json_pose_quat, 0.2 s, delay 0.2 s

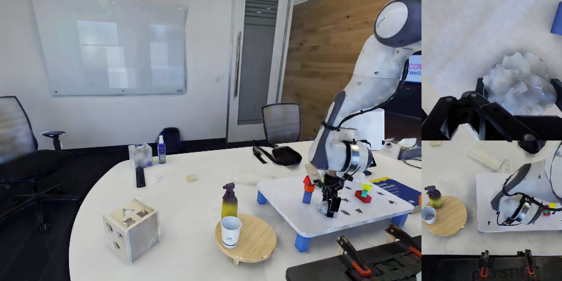R 417 -68 108, -1 1 -100, 86 -51 -2, 77. Camera -146 612 662, 90 -28 -34, -29 -96 3
{"arm": {"position": [0.417, -0.068, 0.108], "rotation": [0.008, -0.869, -0.495, 0.004], "gripper": 0.077}}

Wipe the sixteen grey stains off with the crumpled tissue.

{"arm": {"position": [0.418, -0.091, 0.108], "rotation": [0.017, -0.872, -0.489, 0.013], "gripper": 0.037}}
